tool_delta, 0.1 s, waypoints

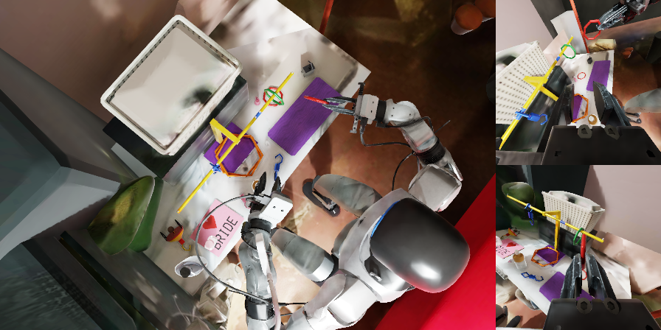R 189 926 274, -97 15 20, 16 -23 96, 6. L 55 926 95, 22 34 91, 88 34 -34, 25. Camera 1170, 0 99 14, 100 0 0

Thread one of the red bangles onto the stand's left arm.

R502479496516498492494 L512506502484503513499
